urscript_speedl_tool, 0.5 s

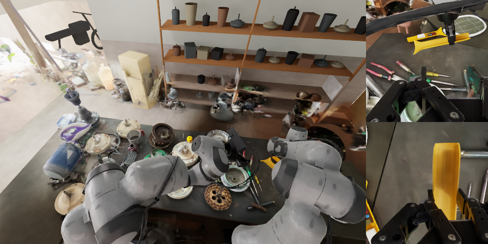R 611 956 485, 7 96 -26, -97 0 -26, 37. L 323 750 491, 80 57 19, 24 0 -97, 61. Camera 1111, 0 71 71, 100 0 0

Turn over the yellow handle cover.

speedl(in_tool([-0.019, 0.051, -0.048, -0.21, 0.14, 0.65]), a=5) # right
rq_move(254) # right
speedl(in_tool([-0.001, -0.001, 0.031, 0.00, 0.00, 0.00]), a=5) # left
rq_move(77) # left
